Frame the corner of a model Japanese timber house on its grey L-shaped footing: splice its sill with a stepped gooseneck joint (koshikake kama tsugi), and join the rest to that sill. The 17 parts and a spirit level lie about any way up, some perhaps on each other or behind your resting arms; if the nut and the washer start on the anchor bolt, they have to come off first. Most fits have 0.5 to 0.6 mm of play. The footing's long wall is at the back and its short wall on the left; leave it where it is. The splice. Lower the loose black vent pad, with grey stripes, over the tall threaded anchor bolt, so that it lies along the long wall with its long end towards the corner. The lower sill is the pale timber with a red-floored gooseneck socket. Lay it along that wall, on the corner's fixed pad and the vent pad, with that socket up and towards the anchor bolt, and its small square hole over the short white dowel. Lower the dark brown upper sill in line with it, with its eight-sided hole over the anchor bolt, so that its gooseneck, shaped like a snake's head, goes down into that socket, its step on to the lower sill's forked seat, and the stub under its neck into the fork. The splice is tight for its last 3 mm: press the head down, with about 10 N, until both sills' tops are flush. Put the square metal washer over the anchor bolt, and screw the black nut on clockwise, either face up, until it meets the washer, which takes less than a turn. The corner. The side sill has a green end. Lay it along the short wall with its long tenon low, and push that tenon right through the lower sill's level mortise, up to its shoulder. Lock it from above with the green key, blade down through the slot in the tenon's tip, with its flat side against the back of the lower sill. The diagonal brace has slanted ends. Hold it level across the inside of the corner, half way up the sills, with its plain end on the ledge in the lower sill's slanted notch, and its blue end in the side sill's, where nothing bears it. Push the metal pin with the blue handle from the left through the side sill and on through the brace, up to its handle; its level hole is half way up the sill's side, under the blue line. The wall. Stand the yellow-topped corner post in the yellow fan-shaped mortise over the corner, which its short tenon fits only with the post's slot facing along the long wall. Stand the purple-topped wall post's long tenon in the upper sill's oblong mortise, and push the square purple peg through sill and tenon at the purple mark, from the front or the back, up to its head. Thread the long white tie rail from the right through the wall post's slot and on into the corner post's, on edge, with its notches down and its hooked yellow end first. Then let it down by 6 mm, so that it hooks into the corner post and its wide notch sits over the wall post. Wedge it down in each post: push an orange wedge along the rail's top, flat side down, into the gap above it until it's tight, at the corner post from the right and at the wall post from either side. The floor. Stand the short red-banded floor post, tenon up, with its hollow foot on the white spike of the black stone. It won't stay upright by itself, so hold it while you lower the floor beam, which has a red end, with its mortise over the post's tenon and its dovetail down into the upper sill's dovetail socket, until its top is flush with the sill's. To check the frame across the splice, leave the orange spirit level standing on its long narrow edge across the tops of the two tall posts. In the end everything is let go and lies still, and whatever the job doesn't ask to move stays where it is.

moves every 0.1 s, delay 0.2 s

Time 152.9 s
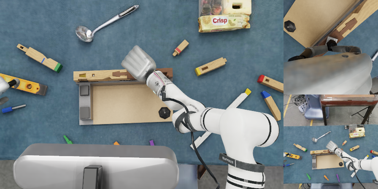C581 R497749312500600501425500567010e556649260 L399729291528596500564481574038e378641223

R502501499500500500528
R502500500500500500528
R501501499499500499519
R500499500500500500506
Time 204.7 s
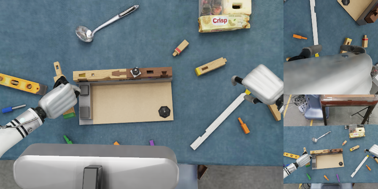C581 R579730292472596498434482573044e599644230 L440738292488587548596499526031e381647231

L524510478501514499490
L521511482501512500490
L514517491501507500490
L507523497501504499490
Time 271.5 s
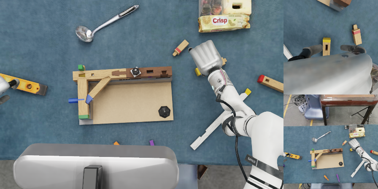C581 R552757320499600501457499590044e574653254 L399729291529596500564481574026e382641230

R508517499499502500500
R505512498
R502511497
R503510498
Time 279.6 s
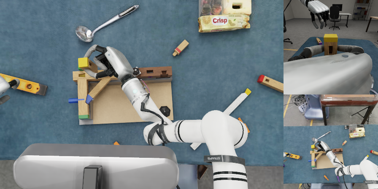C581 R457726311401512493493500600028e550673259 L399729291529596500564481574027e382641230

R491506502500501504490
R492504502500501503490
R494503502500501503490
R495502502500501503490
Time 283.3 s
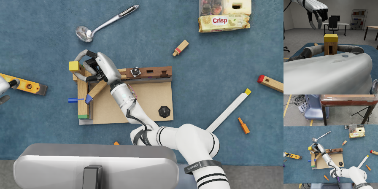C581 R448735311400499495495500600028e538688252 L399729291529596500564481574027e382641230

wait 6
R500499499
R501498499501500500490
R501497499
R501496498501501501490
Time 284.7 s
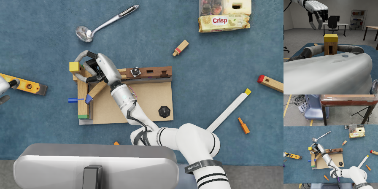C581 R449734311400499496496499600028e538688252 L399729291529596500564481574027e382641230

R499507498
R499508498
R499508498
R500510498e493502497
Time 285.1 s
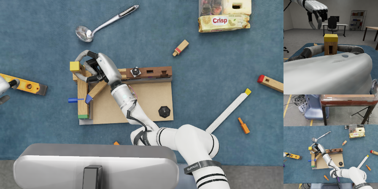C581 R449735311400498495496498600028e537689252 L399729291529596500564481574027e382641230

R500510498e493501498
R500500500500500500490
hold
hold
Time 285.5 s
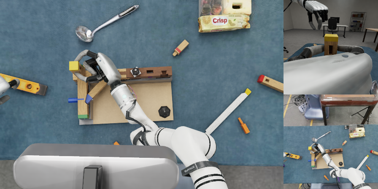C581 R449735311400497495495497600028e536689251 L399729291529596500564481574027e382641230

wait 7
R500499499501500500490
R500498499
R500497498501500501490
R499496498501500502490
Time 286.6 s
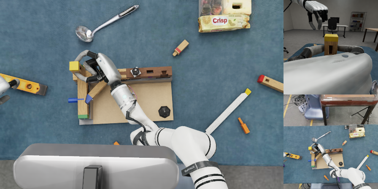C581 R449735311400497495495497600028e536689251 L399729291529596500564481574027e382641230

R499498498
R499501498
R498504498
R498505498
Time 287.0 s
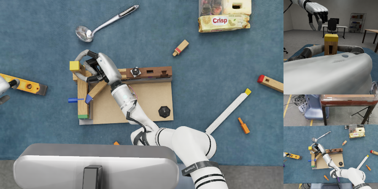C581 R449734311400495495496496600028e536689251 L399729291529596500564481574027e382641230

R498507498
R499507498
R499508498
R500510498
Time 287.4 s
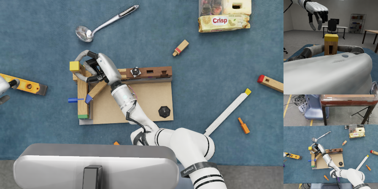C581 R449735311400494495495496600028e535691250 L399729291529596500564481574027e382641230

R500510498
R500511498
R500500500500500500490
hold
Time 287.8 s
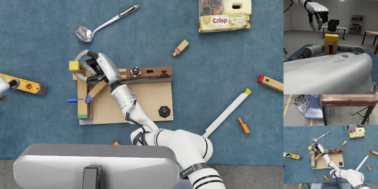C581 R449735311400493495495494600028e534692249 L399729291529596500564481574027e382641230

hold
hold
hold
hold
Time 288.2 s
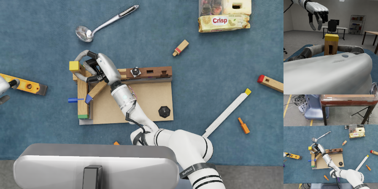C581 R449736311400493495495495600028e534692249 L399729291529596500564481574027e382641230

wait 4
R500499499
R500498498501500501490
R500497498
R500497496501500502490
R499498497
R498501497
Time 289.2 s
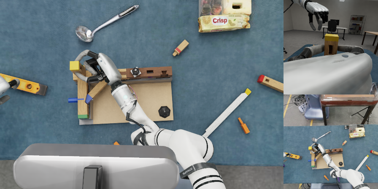C581 R449735311400493495496494600028e535692249 L399729291529596500564481574027e382641230

R498503497
R498505497
R498506497
R499507498
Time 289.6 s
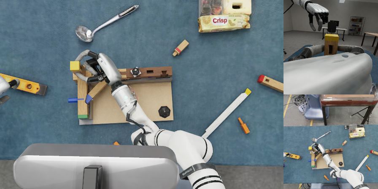C581 R449735311400492495496493600028e534693248 L399729291529596500564481574027e382641230

R499508498
R499509498
R499510498
R499511498
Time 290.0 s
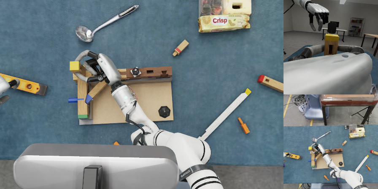C581 R449735311401491495496492600028e533694247 L399729291529596500564481574027e382641230

R500510498
R500510497
R499510497
R500510497
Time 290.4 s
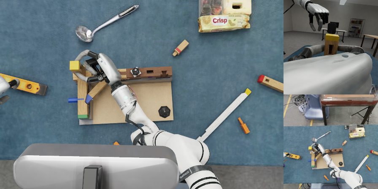C581 R449735311401490495496491600028e533695246 L399729291529596500564481574027e382641230

R500510497
R500510497
R500510497
R500510497
R500510497
R500510497
R500510497
R500510497
R499510497
R502501497498501500490 L506499500498498498515
R504493497498501501490 L511499499496496495515
R508478498498501505490 L516498499495494492509
R509465498499502507490 L518498498495493490500
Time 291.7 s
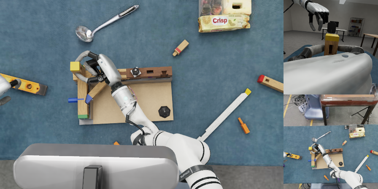C581 R449736311401491496496492600029e534694247 L401729290531595498563481575035e383640230

R509465500500502507490 L518497498495494490500
R508465499500502507490 L517497499495495491500
R509463499500502507490 L517497499495494491500
R510460499500502508490 L518498499495494490500
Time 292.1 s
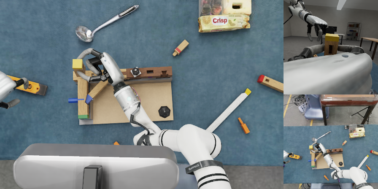C581 R453723310401483498499494600029e540687253 L409729289546589494552479583038e383639231

R507473500500501505490 L511499499496496494500
R507474498500501505490 L513499499496496494500
R510469496499502506490 L517498499495494491500
R512462497500502507490 L519497499494494490500
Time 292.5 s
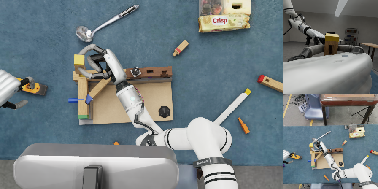C581 R456712309403476500502495600029e546681256 L415728289555583492544479587038e383639231

R515466490499500504490 L520498498494494489500
R518470483498498502490 L522498497494493489500
R517475483497497502490 L519499497494494490500
R516481478497496499490 L518499497494494490500
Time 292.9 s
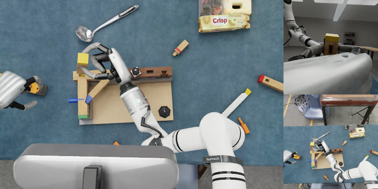C581 R461700306404471501503497600029e551675258 L422727288567574492534480592038e384639232

R517485472496494496490 L519499498494494490500
R519486471495493495490 L520499497494494490500
R519497471495493495490 L521499497493493489500
R518507470496493494490 L524499497492492487500
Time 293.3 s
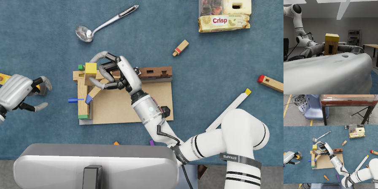C581 R469693296403475496495503600029e562665258 L430727287578562493522484596038e384641232

R512508477497495496490 L518499497494494490500
R506515487498497498490 L516499497495494491500
R503527490499498498490e498516500 L518499498494493490500
R501534490498498498490 L520499497494494490500
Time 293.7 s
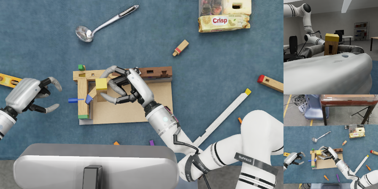C581 R475696288402481490489508599029e569660257 L437726286586550495512489599038e384643233

R498533492 L519499497494494490500
R497534495500498500490 L520499496493493489500
R497533495 L519499497494494490500
R497523496500499499490 L522498497493493488500
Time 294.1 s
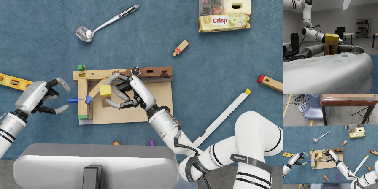C581 R476709286402483489487509599029e568667256 L445726286593537499502496600038e384646234

R496514496 L523498497493492487500
R496507497 L518499497495494490500
R497505497 L513499498496495492500
R497503497 L513499498496495493500
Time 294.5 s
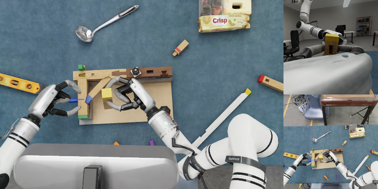C581 R476718285402485488487509599028e567673255 L454725284597522506493505600038e384652235

R497502496 L513499498496496493500
R496502496 L510499499496496494500
R496501496 L508499499497497495500
R497500496 L505499499498498497500
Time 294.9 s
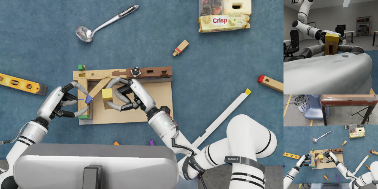C581 R476720285402486488487509599028e567674255 L459725284599512511487512598038e384657236

R497500497 L504500499498498498500
R497501497 L505500499498498497500
R496501497 L505499499499498497500
R496500496 L504499500499498498500
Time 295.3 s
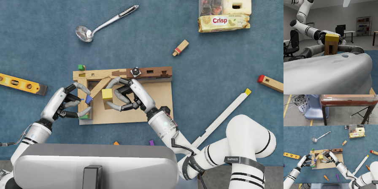C581 R476720285402486488487509599028e567675255 L461725283599509513485515598038e385659237

R497499496 L503499500499499498500
R497499496 L503500500
R497499496 L502500500499499499500
R498499498
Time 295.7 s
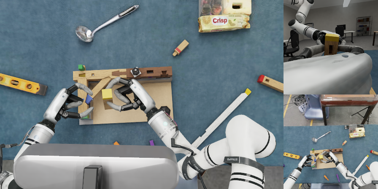C581 R476720285402485488487509599028e566675255 L462724283599507515484517597038e385661237

hold
hold
hold
hold
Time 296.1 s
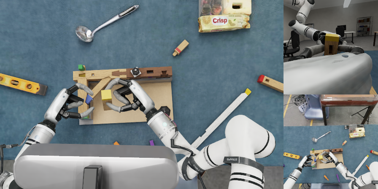C581 R475720285402485488486509599028e566676255 L463724283599506516483518597038e385662237

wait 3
L508503500500502501500
L514505499500503503500
L513505499500503503500
L510503500
L509502501
L509500501
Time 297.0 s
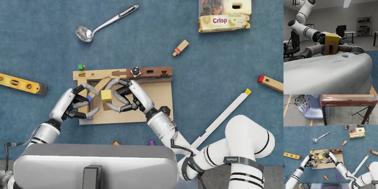C581 R475720285402485488486509599029e566676255 L467726283599509513486517597038e387663239

L508500501
L508500501
L507501501
L505500501500500499494
